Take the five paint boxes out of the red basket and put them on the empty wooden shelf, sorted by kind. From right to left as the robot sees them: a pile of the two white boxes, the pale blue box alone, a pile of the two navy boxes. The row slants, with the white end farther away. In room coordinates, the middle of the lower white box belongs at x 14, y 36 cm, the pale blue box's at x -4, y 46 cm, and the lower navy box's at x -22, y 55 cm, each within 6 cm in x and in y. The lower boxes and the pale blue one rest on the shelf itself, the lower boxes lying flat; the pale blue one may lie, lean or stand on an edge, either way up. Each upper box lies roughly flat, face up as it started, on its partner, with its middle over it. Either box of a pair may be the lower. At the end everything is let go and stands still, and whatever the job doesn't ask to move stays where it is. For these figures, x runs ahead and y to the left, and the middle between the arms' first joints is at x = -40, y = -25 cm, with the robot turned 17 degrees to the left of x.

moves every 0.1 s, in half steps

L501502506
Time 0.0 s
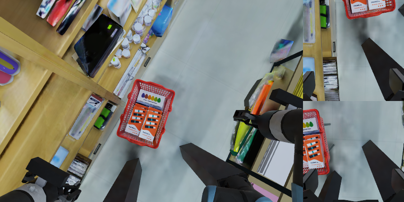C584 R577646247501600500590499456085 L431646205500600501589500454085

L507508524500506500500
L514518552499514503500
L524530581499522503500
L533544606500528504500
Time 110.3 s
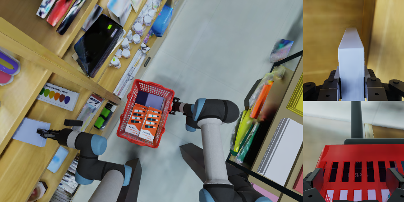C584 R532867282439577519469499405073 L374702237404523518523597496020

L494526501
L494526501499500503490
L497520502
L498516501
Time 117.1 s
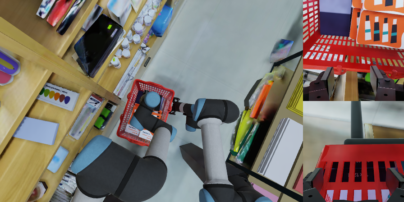C584 R532867282439577519469499405073 L485781279480598506479501402043

L551538508494524490500
L533524504496514493500
L514510501499508498500
L505502501
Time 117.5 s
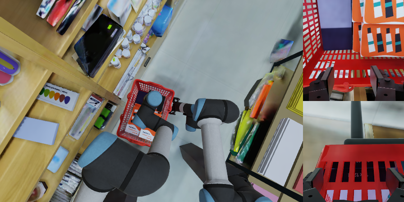C584 R532867282439577519469499405073 L490785279484599505471500404043

hold
hold
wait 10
L500510507
L500536523
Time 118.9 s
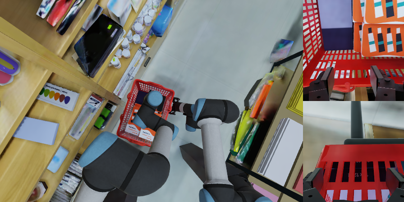C584 R532867282439577519469499405073 L491786280484599505471500404043

L495574544
L488612563
L476644571501498502500
L465668571
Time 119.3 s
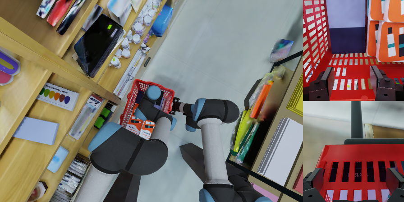C584 R532867282439577519469499405073 L489807292484598506471501404043

L454684561500498504500
L445690548
L438686529
L437670515
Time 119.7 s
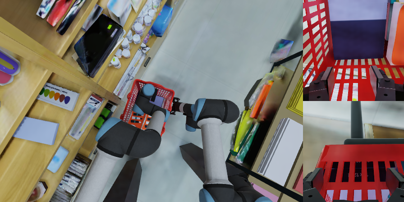C584 R532867282439577519469499405073 L479840300482598506471500404043

L441646502499500503500
L450612494
L465570492
L481530495
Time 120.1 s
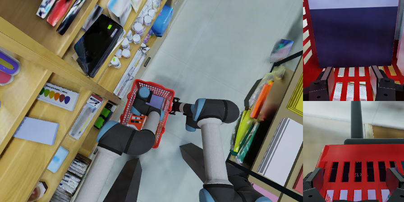C584 R532867282439577519469499405073 L472859300481598506471500404043

L492508498
L496500498
L496500498
L496500498
hold
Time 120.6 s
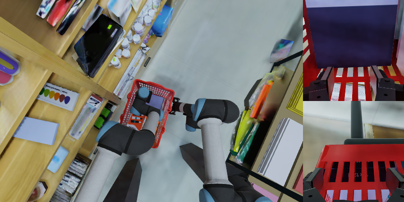C584 R532867282439577519469499405073 L471859300481598506471500404043

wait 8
L499506503
L499516503
L499522503502498499493
L500526500500498500493
L499526498500498500492
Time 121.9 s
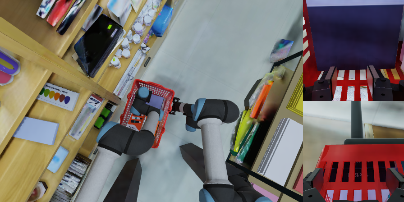C584 R532867282439577519469499405073 L471862300481598506472500404036

L499528498
L500528496
L500528496
L500522493
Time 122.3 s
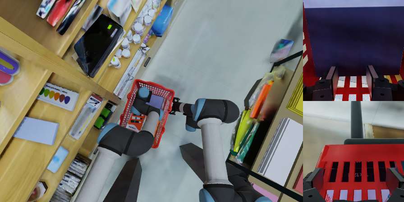C584 R532867282439577519469499405073 L471866301481598506472500404034

L501518490
L502514487
L502512487499500498500
L503512489
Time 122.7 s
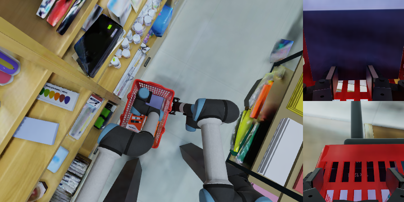C584 R532867282439577519469499405073 L472867300481598506472500404034

L502512487
L506510490499500498500
L510508490498500497500
L514508492497502495500
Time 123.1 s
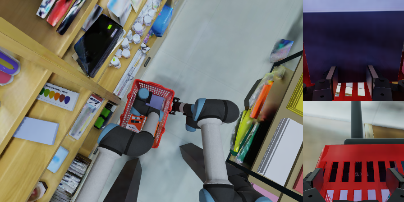C584 R532867282439577519469499405073 L472867299483598505473500404034

L517506493499502494500
L518506494499502494500
L517506493
L518506494498502497500
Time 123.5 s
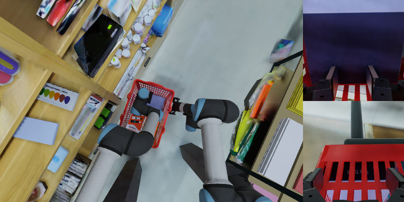C584 R532867282439577519469499405073 L475867299486599505472501404034

L517508493498504497500
L517508493497504495500
L517508493497504495500
L517508493497502495500
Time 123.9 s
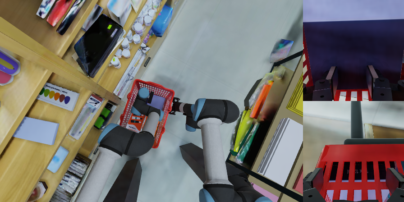C584 R532867282439577519469499405073 L477867299489599504471501404034

L517508493
L517508493498502497500
L517508493497502495500
L514508492497502495500
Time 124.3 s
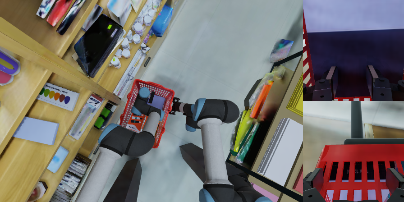C584 R532867282439577519469499405073 L480867299492600503470500405034

L513508490497500495500
L513508490
L515508489
L511500496502502499500
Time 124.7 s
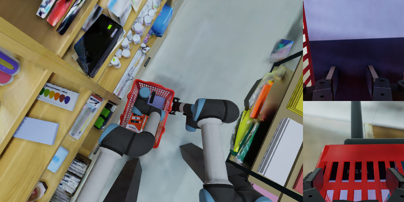C584 R532867282439577519469499405073 L482868298494600502470500405034

L506494503
L493492504504500511500
L480494502506498522500
L481498499505498520500
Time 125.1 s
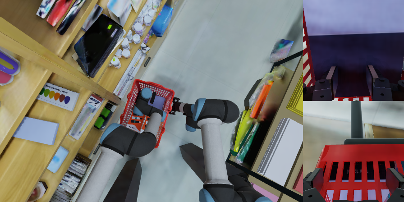C584 R532867282439577519469499405073 L480866298486599505471500404034

L486494504503500512500
L489492504501500506500
L486490504501500506500
L484488505
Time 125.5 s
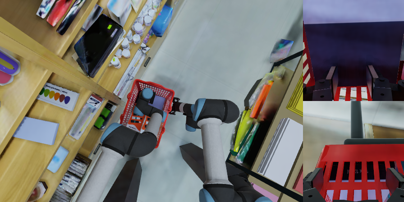C584 R532867282439577519469499405073 L478865299481598505471500404034

L482484508
L478482510
L478482510
L478482510
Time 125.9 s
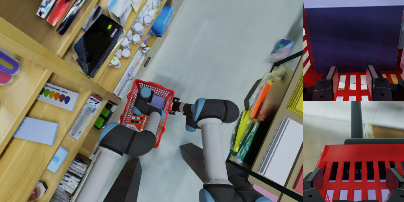C584 R532867282439577519469499405073 L474862300481598505471499404034

L475480509
L486486508
L494492506
L502498503
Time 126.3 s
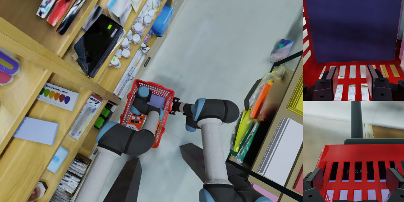C584 R532867282439577519469499405073 L471860301481598505471499404034

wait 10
L500508500
L499518498
L498526497500498500500
L496532493
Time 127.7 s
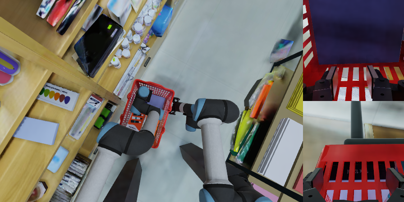C584 R532867282439577519469499405073 L472862302481598506471501404034

L497532490
L497534490
L496526486
L496520486
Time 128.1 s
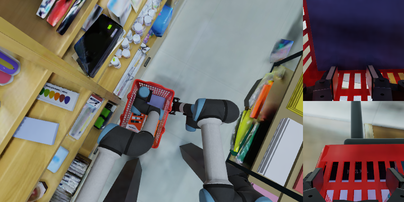C584 R532867282439577519469499405073 L472866302481598506472501404034

L496516481
L498514485
L497514483499498498500
L497514483
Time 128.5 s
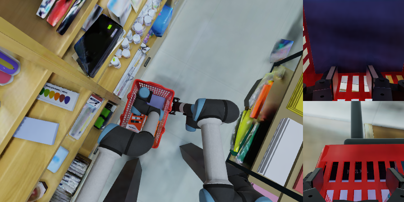C584 R532867282439577519469499405073 L472867301482598506472501404034

L496516481
L495514484
L499514482496500498500
L503514482
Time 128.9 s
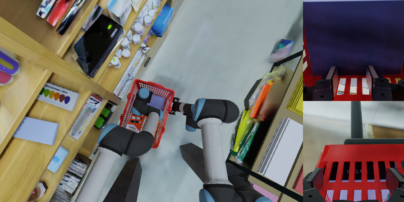C584 R532867282439577519469499405073 L473867300483598506472501404034

L507512484495500496500
L508512486
L507510489497502495500
L507510489
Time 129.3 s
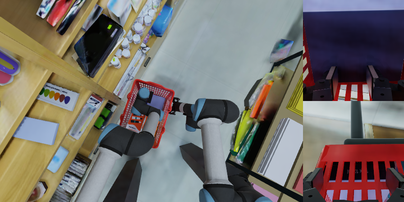C584 R532867282439577519469499405073 L475867300485599506471501404034

L507510489497502495500
L510510490
L510510490495502496500
L509512488
